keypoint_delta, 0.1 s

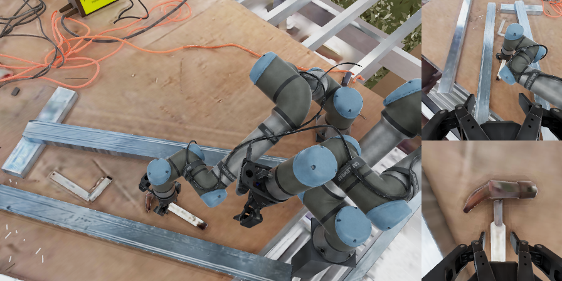R -161 1267 451, 1 100 0, 53 0 85, 54. L 75 868 317, -45 89 9, 19 0 98, 88. Camera 1287, 0 86 51, 100 0 0

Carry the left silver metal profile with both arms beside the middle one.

R500482500482500472517500528
